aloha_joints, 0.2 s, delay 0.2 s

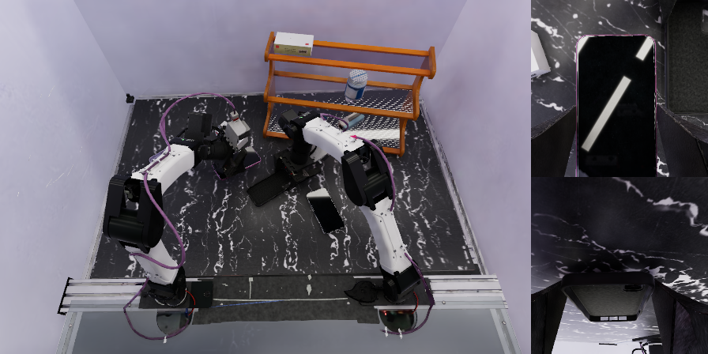R joints 31 136 113 -67 -9 90, 363 -16 14, -8 13 -99, -86 -52 0, 76. L joints -13 98 66 -19 32 33, 389 135 92, 39 -64 -66, -85 -52 1, 71. Camera -173 17 940, 51 3 -86, -1 -100 -4
[-0.231, 1.715, 1.158, -0.340, 0.565, 0.581, 0.78, 0.539, 2.373, 1.975, -1.171, -0.158, 1.565, 0.83]

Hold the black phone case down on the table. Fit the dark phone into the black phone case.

[-0.234, 1.706, 1.181, -0.346, 0.596, 0.580, 0.66, 0.541, 2.361, 1.956, -1.170, -0.145, 1.580, 0.71]
